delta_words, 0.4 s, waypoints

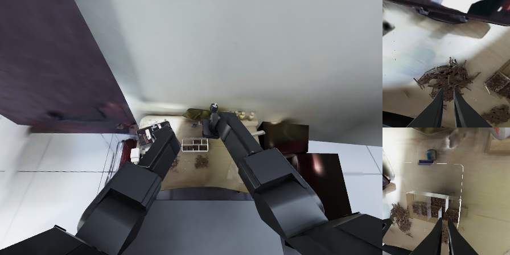R 68 667 338, -31 94 12, 95 30 5, 7. L -97 701 266, 0 100 0, 84 0 54, 13. Base. Camera 744, 0 87 49, 100 0 0

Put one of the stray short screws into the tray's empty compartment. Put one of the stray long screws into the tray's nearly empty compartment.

R right 1 near 2 tipaway 0 open 1 L right 1 near 1 tipaway 0 open 1 B500500500
